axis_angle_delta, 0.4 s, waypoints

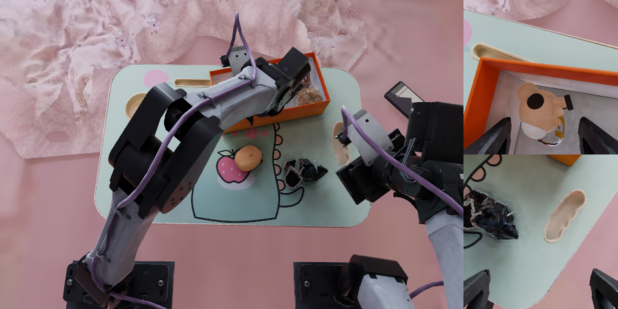R 218 -231 135, 40 11 -91, 57 -81 15, 75. L 417 16 34, 50 44 -74, 40 -88 -26, 50. Camera 48 4 714, 30 0 -95, 1 -100 0

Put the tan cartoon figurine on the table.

right position: 0.0 0.0 0.0; gripper: 7.6
left position: 0.5 0.0 -0.9; rotation: -0.99 -0.10 -0.02 2.2; gripper: 4.9
